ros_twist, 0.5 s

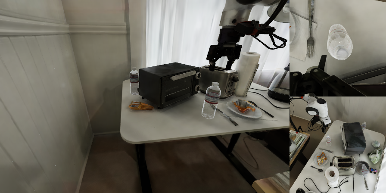R 393 257 263, -1 0 -100, -12 99 1, 88. Camera -81 684 413, 87 -17 -46, -19 -98 0

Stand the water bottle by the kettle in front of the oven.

twist: {linear: {x: 0.000, y: 0.002, z: 0.000}, angular: {x: 0.00, y: 0.00, z: 0.00}}
gripper: {position: 0.088}
